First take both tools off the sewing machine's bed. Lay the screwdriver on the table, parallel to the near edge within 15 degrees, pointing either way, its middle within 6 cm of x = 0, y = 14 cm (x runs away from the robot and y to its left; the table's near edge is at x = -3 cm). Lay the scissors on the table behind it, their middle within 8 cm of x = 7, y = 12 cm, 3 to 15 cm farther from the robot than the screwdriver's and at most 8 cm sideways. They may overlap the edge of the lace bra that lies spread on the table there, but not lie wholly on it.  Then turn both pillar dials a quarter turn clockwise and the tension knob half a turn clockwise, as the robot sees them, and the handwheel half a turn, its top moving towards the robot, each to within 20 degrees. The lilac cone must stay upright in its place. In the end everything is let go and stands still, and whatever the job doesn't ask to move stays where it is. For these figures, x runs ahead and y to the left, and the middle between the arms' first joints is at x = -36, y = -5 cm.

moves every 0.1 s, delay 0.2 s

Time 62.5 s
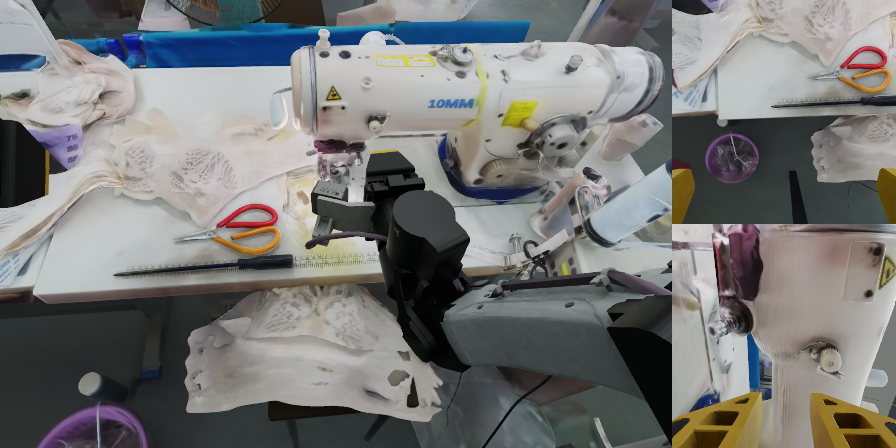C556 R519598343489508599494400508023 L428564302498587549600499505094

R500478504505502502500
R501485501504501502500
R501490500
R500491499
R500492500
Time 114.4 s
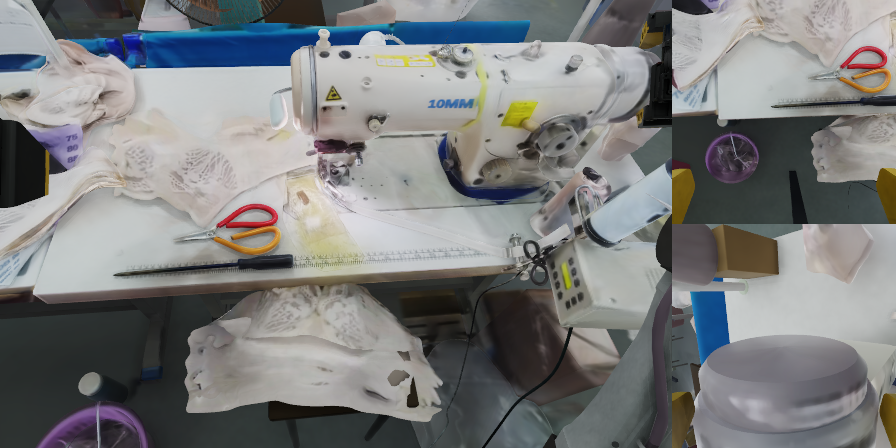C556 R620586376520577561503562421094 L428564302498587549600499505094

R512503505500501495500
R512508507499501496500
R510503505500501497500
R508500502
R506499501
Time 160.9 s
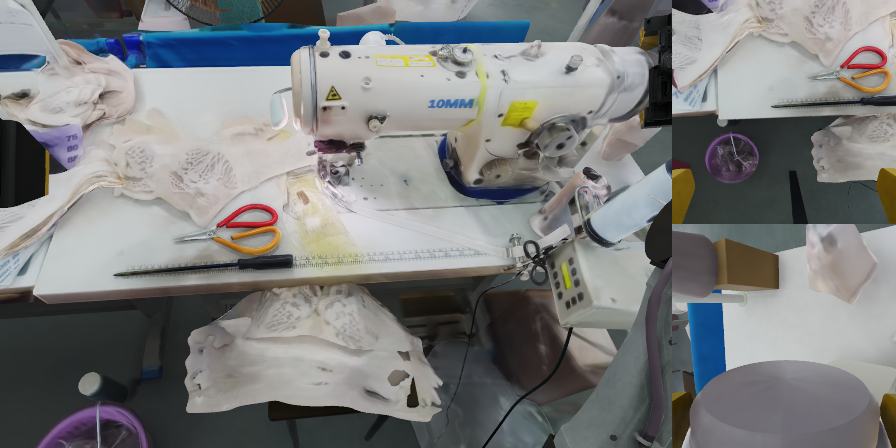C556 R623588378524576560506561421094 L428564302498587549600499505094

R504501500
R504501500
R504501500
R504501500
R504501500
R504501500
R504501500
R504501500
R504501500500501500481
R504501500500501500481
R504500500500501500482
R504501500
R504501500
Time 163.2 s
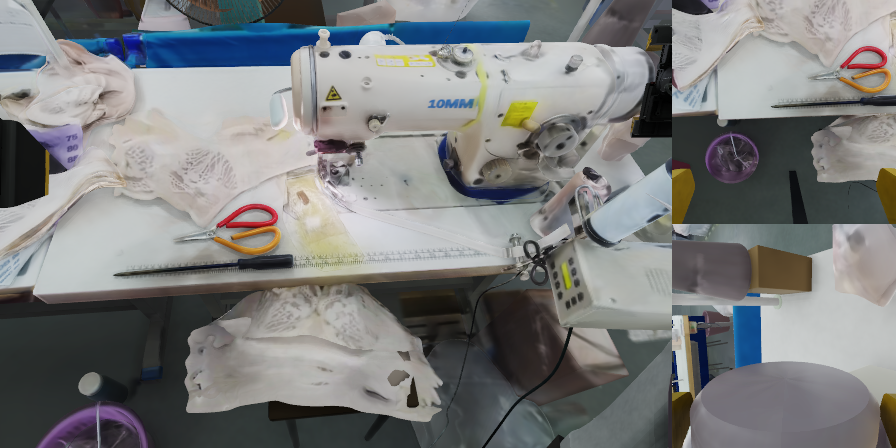C556 R624589378525560576505578438094 L428564302498587549600499505094

R502502500
R502502500
R502502500
R502502500
R501502500
R502502500
R502502500
R502502500
R502502500
R500498494502500501514
R498493488
R494483475500500501500
R489472461
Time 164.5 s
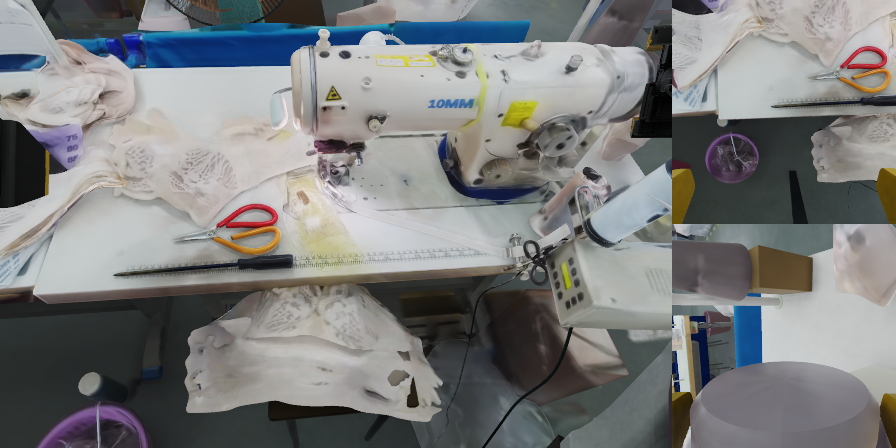C556 R624589378525559577505579439094 L428564302498587549600499505094

R487465455498500501500
R488462457498500500500
R495470469
R499481478
R502490482
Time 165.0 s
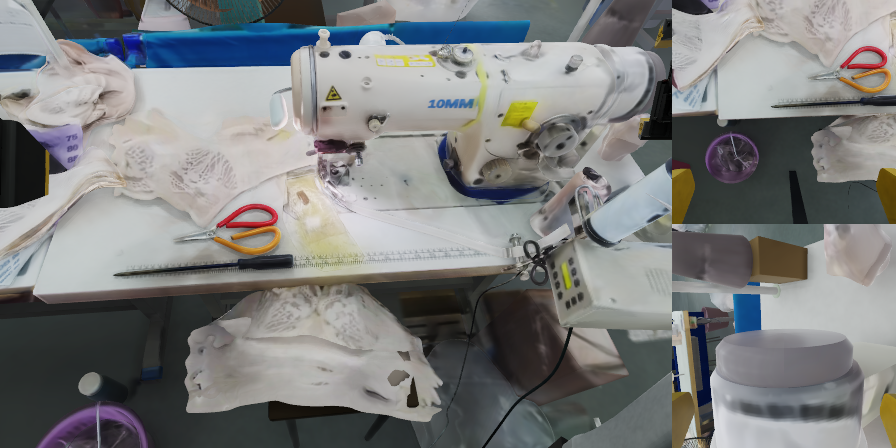C556 R619582369523561576504577437094 L428564302498587549600499505094

R502492483
R502492483
R502492483
R502490486
R501489492
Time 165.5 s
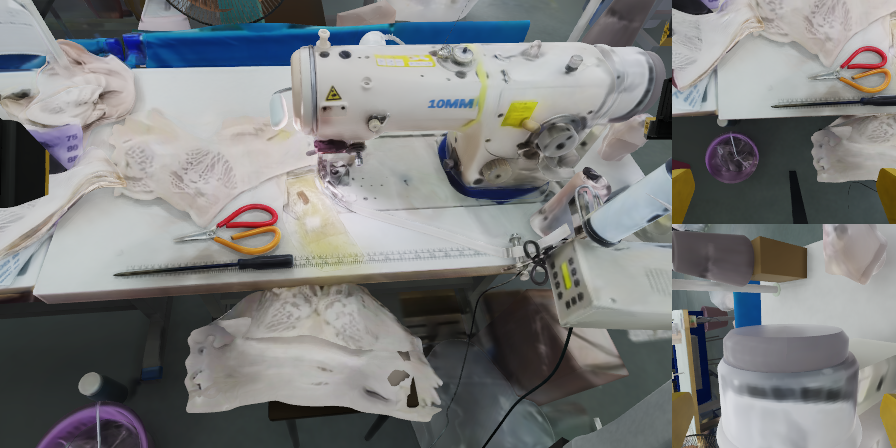C556 R618581367523562575504577436094 L428564302498587549600499505094

R499494496
hold
R500503500
R500503500
hold
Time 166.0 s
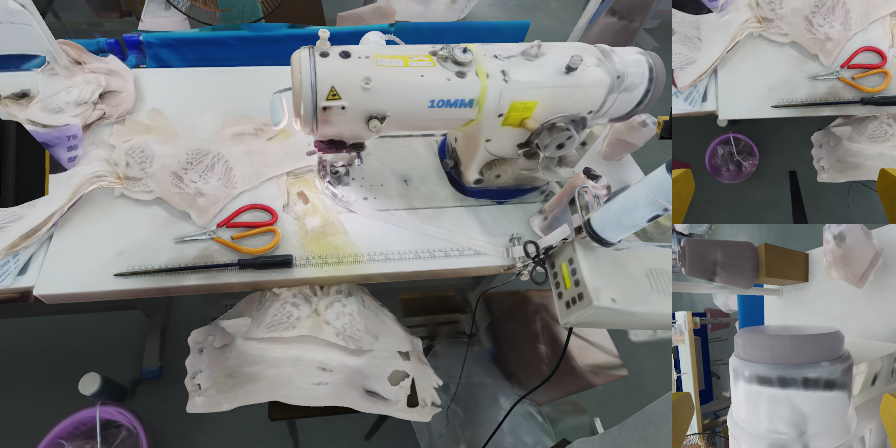C556 R619577364524560576505578437094 L428564302498587549600499505094

hold
hold
hold
hold
hold
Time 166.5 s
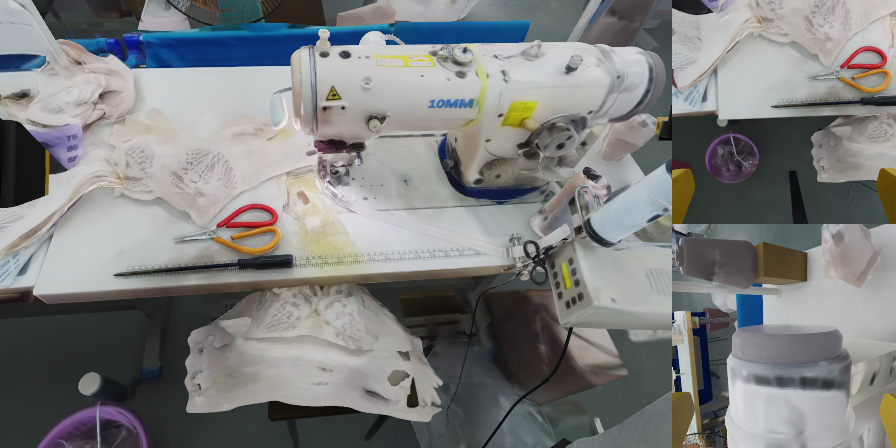C556 R619578364524561576505577437094 L428564302498587549600499505094

hold
hold
hold
hold
hold
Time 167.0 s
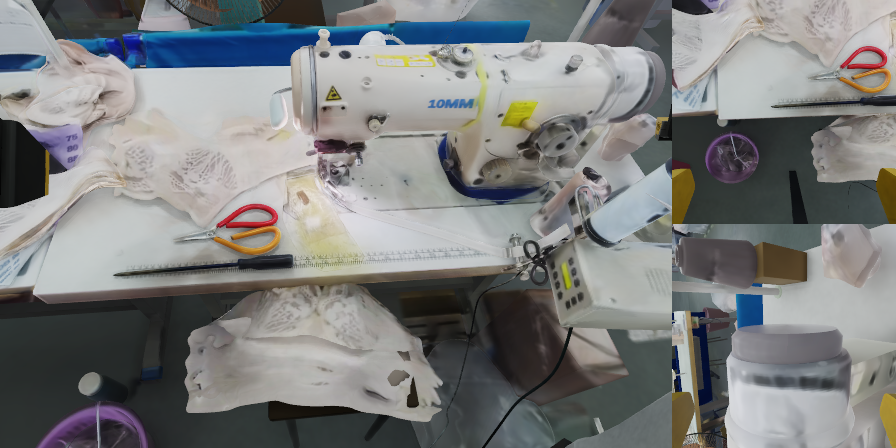C556 R619578364524561576504577437094 L428564302498587549600499505094

hold
hold
hold
hold
hold
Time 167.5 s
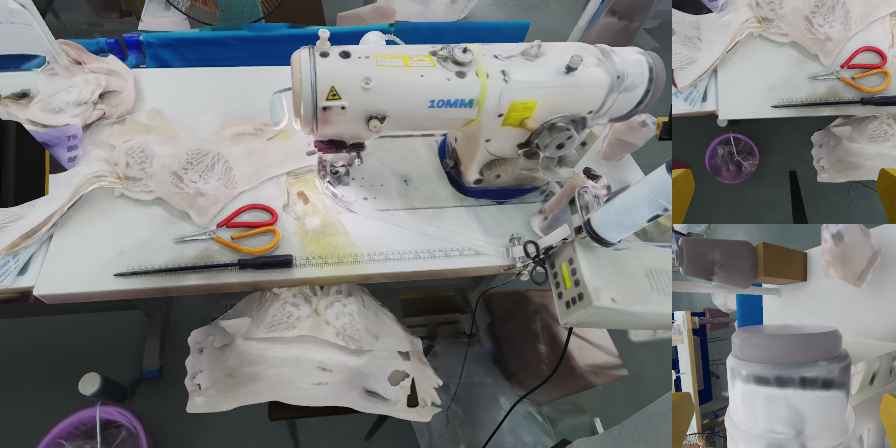C556 R619578364524561576504577437094 L428564302498587549600499505094

done
